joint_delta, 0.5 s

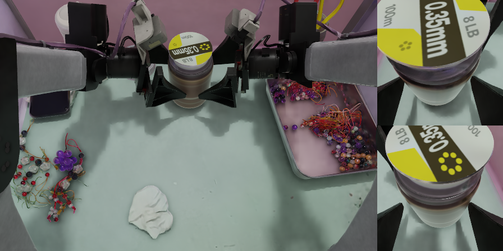R joints 2 115 65 -2 -72 -50, 407 -51 75, 16 96 -24, 98 -17 -2, 87. L joints -8 116 65 9 69 39, 411 10 74, 15 -96 -24, -99 -16 2, 87. Camera 46 13 562, 45 -4 -89, -4 -100 3

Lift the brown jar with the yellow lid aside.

R506505514498505505500 L497502505500491493500
